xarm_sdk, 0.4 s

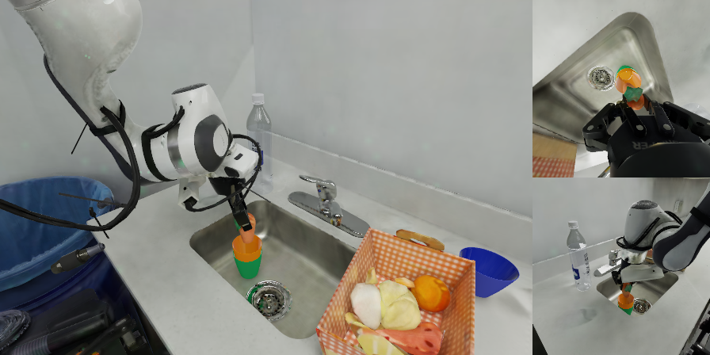R 533 102 180, 24 -7 -97, 52 85 6, 40. Camera 193 -345 614, 60 64 -49, 72 -69 -3
arm.set_servo_cartesian([532.8, 102.2, 180.2, 176.4, 13.9, 148.0])
arm.set_gripper_position(383)

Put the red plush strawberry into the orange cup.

arm.set_servo_cartesian([533.4, 102.4, 139.3, 176.0, 14.4, 147.8])
arm.set_gripper_position(5)
